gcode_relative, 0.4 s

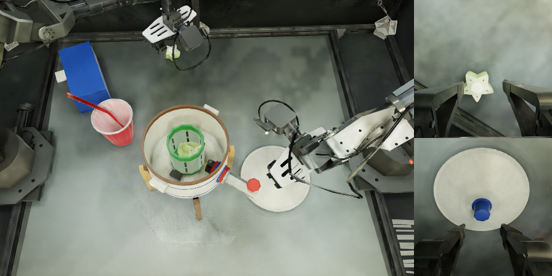R -50 -186 89, 26 22 -94, -62 78 1, 46. L 329 72 50, -3 2 -100, -66 75 4, 49. Camera -317 -14 778, 44 -1 -90, -3 -100 0

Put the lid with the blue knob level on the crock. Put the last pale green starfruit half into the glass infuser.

T2 G91 G1 X-0.3 Y-0.9 Z-0.2 A0.1 B0.4 C0.1 S50.2
